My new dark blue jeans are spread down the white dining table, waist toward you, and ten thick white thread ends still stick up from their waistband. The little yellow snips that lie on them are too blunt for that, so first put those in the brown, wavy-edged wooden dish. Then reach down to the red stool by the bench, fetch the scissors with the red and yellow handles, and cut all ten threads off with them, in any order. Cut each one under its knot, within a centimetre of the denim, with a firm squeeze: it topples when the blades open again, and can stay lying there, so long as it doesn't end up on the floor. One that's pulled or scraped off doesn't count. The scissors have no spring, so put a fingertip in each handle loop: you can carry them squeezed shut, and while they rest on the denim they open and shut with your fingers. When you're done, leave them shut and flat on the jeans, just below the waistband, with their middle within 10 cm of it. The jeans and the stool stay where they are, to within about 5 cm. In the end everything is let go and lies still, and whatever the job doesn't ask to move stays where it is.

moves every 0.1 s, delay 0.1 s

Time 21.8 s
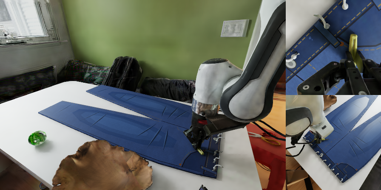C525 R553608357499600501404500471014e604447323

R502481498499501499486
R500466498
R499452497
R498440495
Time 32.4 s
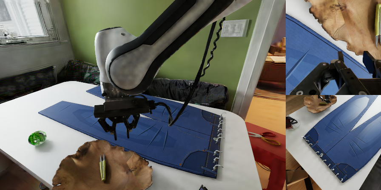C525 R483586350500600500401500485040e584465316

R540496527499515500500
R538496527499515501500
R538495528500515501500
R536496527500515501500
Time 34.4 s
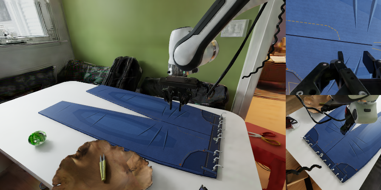C525 R539586395501600500409501541040e604449326

R529496532500514501500
R528495532500514501500
R529496531500514502500
R530496531500514502500
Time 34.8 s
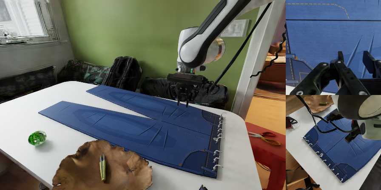C525 R551586405501600500414501551040e607449329

R530496531501514501500
R531495531501513501500
R531495530501514501500
R530496529500514502500
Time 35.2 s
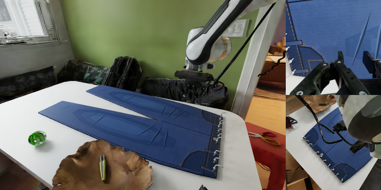C525 R564586414502600500422501562040e610449332

R531496529500514502500
R533496529500514502500
R533497528501513501500
R534497527501513501500
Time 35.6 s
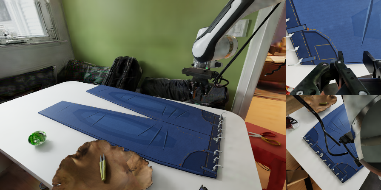C525 R575585421501600499429501570040e612449335

R534498527500513501500
R533498526500513501500
R534498526500513501500
R535499526500513501500
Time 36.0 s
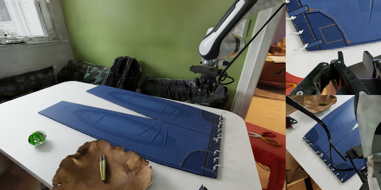C525 R587585427501600500438501578040e616449337

R535500525500513501500
R536500525500513501500
R537501524500513500500
R537501524500512500500
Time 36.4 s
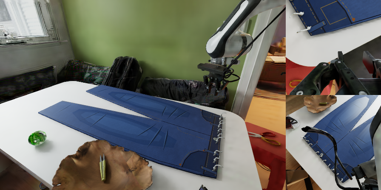C525 R602584434500600500449500586040e619449339

R537502524499512500500
R537502524499512501500
R537502524499512501500
R538502524499512501500
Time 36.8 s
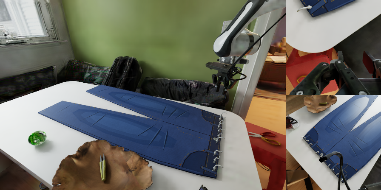C525 R616585437500600501459500591040e623449342

R538502524499512500500
R538502523499512500500
R538503521499512501500
R539503520499512501500
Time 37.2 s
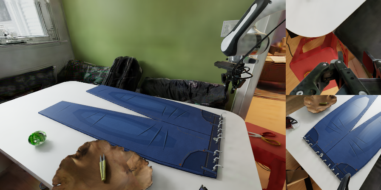C525 R630585440501600501470500595040e626450344

R539504519499512501500
R540504517499512500500
R540505515499512500500
R540505513499512501500
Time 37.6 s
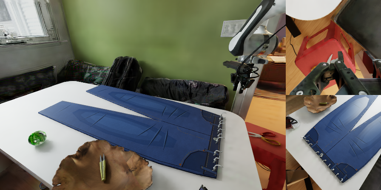C525 R645586442501600500482500598040e629451347

R540506511499512501500
R541506510500512501500
R541506508500512501500
R541507506500512501500
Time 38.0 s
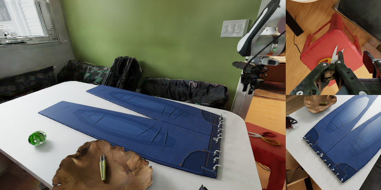C525 R659588441500600500494500600040e633452349

R541508504500511500500
R541508502500511500500
R541509501500511500500
R541509500501511500500
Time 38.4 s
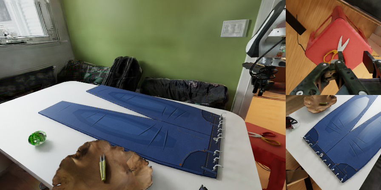C525 R671590438500600499505501600040e636453351

R541509501501511500500
R542512501501511500500
R542515502501511500500
R542517502502511500500
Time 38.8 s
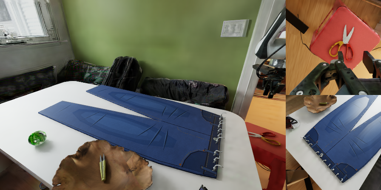C525 R684592434500600498517502599040e640454353

R540523504502512500500
R538528505502512499500
R536531507501512499500
R531537510501508499500
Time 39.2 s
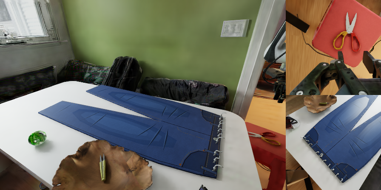C525 R696598429500600498530502595040e645457356

R526542514502504500500
R523546516
R517550517
R513549518
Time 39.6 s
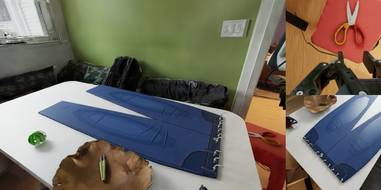C525 R704608426500600498536502593040e648464361

R509545519
R506539520
R504527521
R502523521
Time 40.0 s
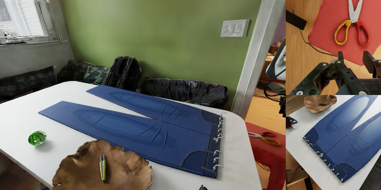C525 R708621426500600498536502593040e652473366

R500520521
R499519520
R499518519
R500518518
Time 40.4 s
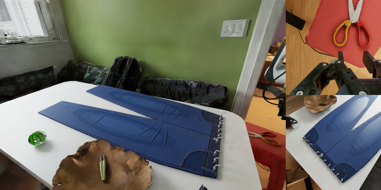C525 R708624426500600498536502593040e653476367

R500517518
R500517518
R499517518
R499514518
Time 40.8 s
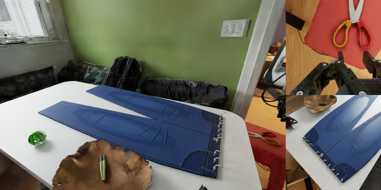C525 R708628426501600498536502593040e653479368

R499511518
R498508518
R498506517
R499505515
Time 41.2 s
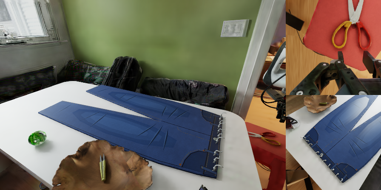C525 R708629428500600498536501593040e654480369

R500504511
R500503506
R500501502
hold
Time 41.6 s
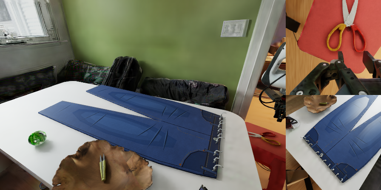C525 R708631431500600500535500594040e654483370

R498498498
R498498498
R498498498
R498498498
R498498498
R498498498
R498498498
R498498498
R498498498
R499498498
R499498499
R499498499
R499498499
R499498498
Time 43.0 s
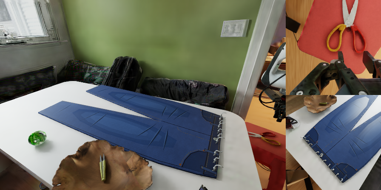C525 R708631431500600500535500594040e654483370

R500499498
hold
hold
hold
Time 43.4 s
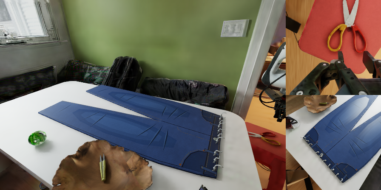C525 R708631431499600500535500594040e654483370

hold
R502511501
R505523502
R508537503500501499514
R512550505500501499514
R516557508501501499511
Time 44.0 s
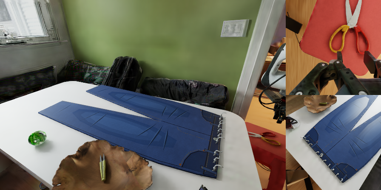C525 R707635429498600499535502594053e655486371

R519562511501501498513
R520563512502501498511
R519560513502501498511
R516548514503501498500
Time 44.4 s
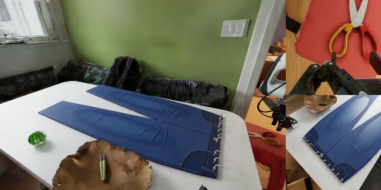C525 R710650429498600497536503593065e658497373

R513542513503501498505
R511536513503501498505
R509533512502501499505
R508531510
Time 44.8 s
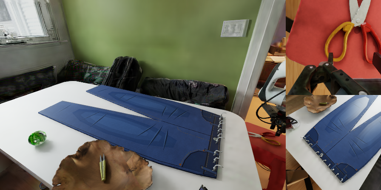C525 R712657430499600498535502594070e660506373

R508528509
R507526507
R506524507502502499500
R505522506502503499500
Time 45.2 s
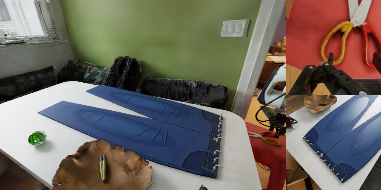C525 R713663431499600498534502594070e662512373

R505522506502503499500
R505521505502503499500
R505518505502503499500
R505515505501503499500
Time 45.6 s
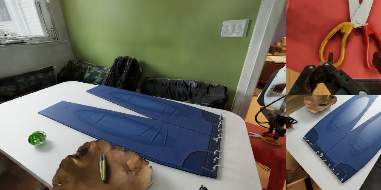C525 R713665431499600498534502594070e662514373

R505513505501503499500
R504512505501503499500
R504511504501503499500
R504511503501503499500
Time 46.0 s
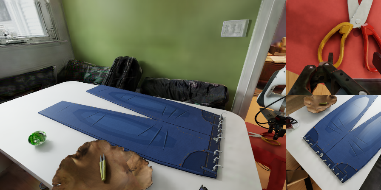C525 R713666432499600499534501594070e663516373

R504510502
R503508501
R502505501
R501501502
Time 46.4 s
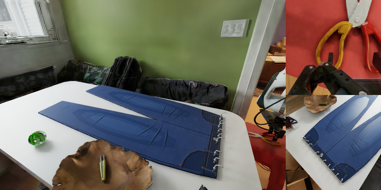C525 R714669432499600499536501593070e663518372

hold
R500497501
R500498499
R500498498
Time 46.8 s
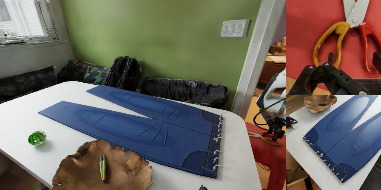C525 R714669433500600500537500593070e663519372

R499498497
R499498497
R499498497
R499498497
R499498497
R499498498
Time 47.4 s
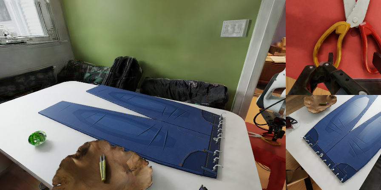C525 R714669433500600500536500593070e663519372

R499498499
R499498499
R499497500
R500498500
hold
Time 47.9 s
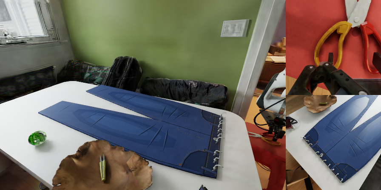C525 R714669432500600500536500593070e663519372

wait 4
R500503500
R500506501
R500507501
R501510502
R502513502
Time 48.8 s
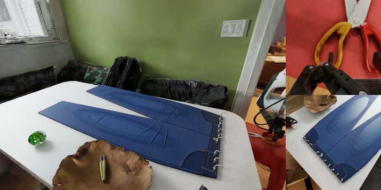C525 R714669432500600500536500593070e663518372

R503514502
R503515503
R503515505
R503514505
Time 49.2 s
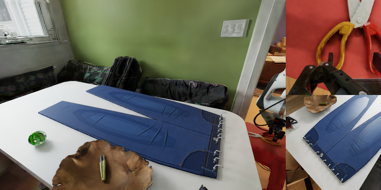C525 R714670431500600499537501593070e664520372

R503514506
R502514506
R502515506
R502515505e509517495
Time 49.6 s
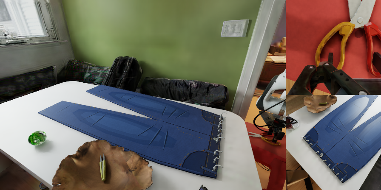C525 R714672432500600499537501593070e664521372

R502515505e509517495
R503515505
R500500500500500500500
R500500500
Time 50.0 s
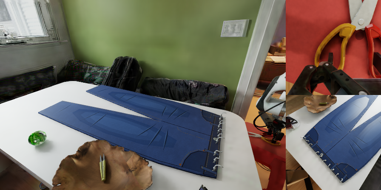C525 R714673432499600499536501593070e665522371

hold
hold
R500498500500500500489
R500497500500500500489
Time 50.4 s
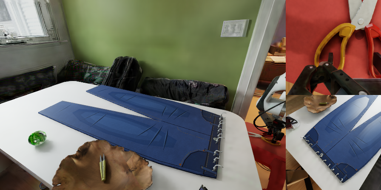C525 R714673432499600499536501593067e665522371

R499496499500500500480
R499497497499500500489
R499497497499500500480
R499497497499500500489
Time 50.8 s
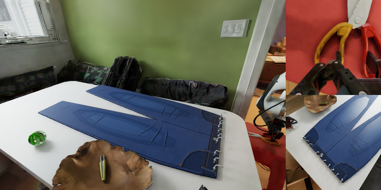C525 R714672433499600499537501593046e665521372

R498498497499500500460
R498498497499499500464
R498499498499499500464
R498499498499499500474
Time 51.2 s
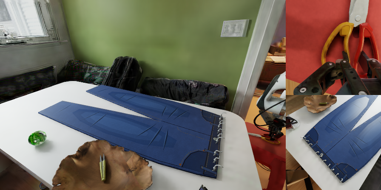C525 R714671432499600499537501593024e665520372

R498499498500499500478
R498499498500499500478
R499499499500499500478
hold
